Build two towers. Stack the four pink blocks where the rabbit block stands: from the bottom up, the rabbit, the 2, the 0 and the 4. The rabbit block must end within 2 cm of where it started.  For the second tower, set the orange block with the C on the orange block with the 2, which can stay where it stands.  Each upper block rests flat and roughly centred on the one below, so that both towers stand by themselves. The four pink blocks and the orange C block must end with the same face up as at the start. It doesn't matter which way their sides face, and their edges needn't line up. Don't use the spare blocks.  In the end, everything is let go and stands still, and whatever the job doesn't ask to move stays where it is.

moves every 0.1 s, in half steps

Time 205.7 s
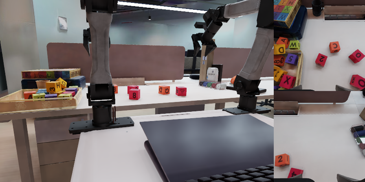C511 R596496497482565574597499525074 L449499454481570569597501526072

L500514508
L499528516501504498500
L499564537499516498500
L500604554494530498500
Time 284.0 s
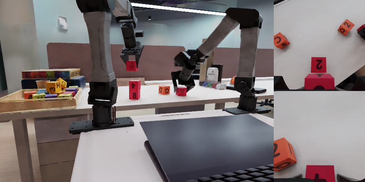C511 R568551490496564577600499506074 L493513455516582556596501472046

L490500476506502500490
L492518479
L494518484504502499490
L496510499502504499490
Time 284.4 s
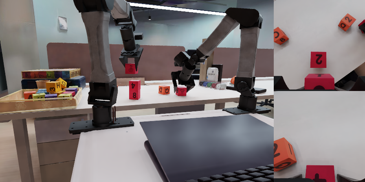C511 R568551490496564577600499506074 L492518451515583554596500472046

L500510508500504500490
L500504508
L500504506
hold
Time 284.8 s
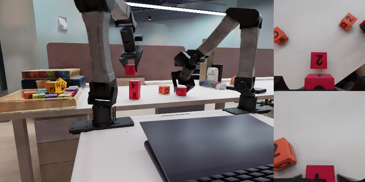C511 R568551490496564577600499506074 L492519452515583553596500472046

hold
hold
hold
hold
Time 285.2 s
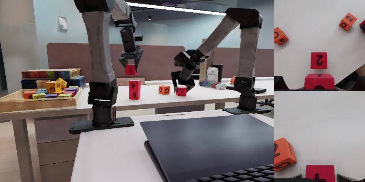C511 R568551490496564577600499506074 L492519452515583554596501471046

hold
hold
hold
hold
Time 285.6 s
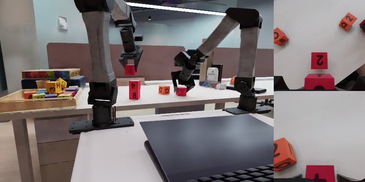C511 R568551490496564577600499506074 L492519452515583554596501471046

hold
hold
hold
hold
L502476507
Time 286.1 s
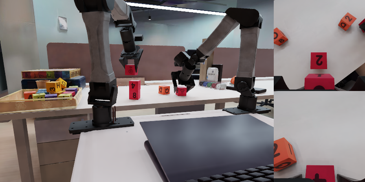C511 R568551490496564577600499506074 L492519452516583553595501470046

L504456514
L507444519
L506446516
L504492507
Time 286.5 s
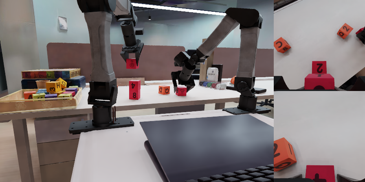C511 R568551490496564577600499506074 L494510458517580557595501470046

L504536501491498502490
L502550494489498503490
L502548494491498502490
L504530495
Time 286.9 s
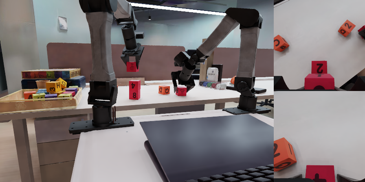C511 R568551490496564577600499506074 L494515459516583554595501470046

L503516497
L503512497
L502512494
L502512492
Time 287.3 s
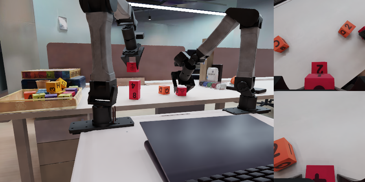C511 R568551490496564577600499506074 L494516459516582555595501470046

L500514492
L500510492
L499506496
hold
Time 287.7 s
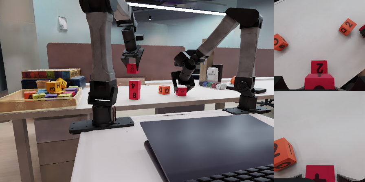C511 R568551490496564577600499506074 L494517458516583554596501470046

hold
hold
L494480477
L490462457
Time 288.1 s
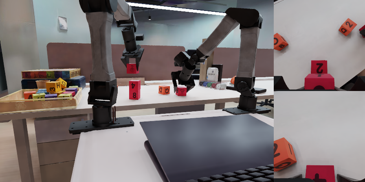C511 R568551490496564577600499506074 L494517458516583553596500471046

L487456448
L486454443
L491478462504500499490
L494504477506500500490
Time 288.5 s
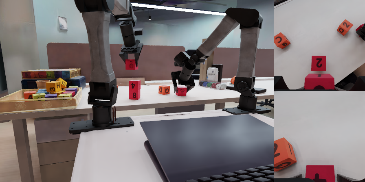C511 R568551490496564577600499506074 L493513453516582555596500471046

L496514484
L500506494508500500490
L502504507506500500490
L503510511502500501490
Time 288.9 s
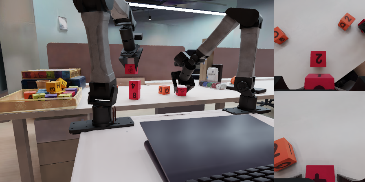C511 R568551490496564577600499506074 L492518451516583554596500471046

L503506509
L502506507
L501504504
L501504502
